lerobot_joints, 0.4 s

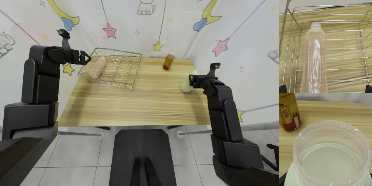R joints 3 21 -8 -113 -22 -2 45, 546 -327 138, 91 -1 -41, -1 -100 0, 65. L joints 23 -36 0 98 43 -6 -69, 628 350 213, 76 -17 -63, -22 -98 1, 75. Torso joints 80. Base. Camera 217 26 508, 50 0 -87, -1 -100 0
{"right_j1.pos": 3.1, "right_j2.pos": 21.4, "right_j3.pos": -7.7, "right_j4.pos": -112.7, "right_j5.pos": -22.5, "right_j6.pos": -1.9, "right_j7.pos": 45.1, "right_grip.pos": 65, "left_j1.pos": 23.0, "left_j2.pos": -36.3, "left_j3.pos": -0.2, "left_j4.pos": 98.5, "left_j5.pos": 42.6, "left_j6.pos": -5.7, "left_j7.pos": -69.0, "left_grip.pos": 75, "t1.pos": 80.0, "forward.pos": 0.0, "left.pos": 0.0, "turn_left.pos": 0.0}

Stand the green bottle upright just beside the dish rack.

{"right_j1.pos": -4.3, "right_j2.pos": 19.2, "right_j3.pos": -2.3, "right_j4.pos": -114.8, "right_j5.pos": -18.8, "right_j6.pos": -4.0, "right_j7.pos": 51.5, "right_grip.pos": 60, "left_j1.pos": 23.0, "left_j2.pos": -36.3, "left_j3.pos": -0.2, "left_j4.pos": 98.5, "left_j5.pos": 42.6, "left_j6.pos": -5.7, "left_j7.pos": -69.0, "left_grip.pos": 77, "t1.pos": 80.0, "forward.pos": 0.0, "left.pos": 0.0, "turn_left.pos": 0.0}
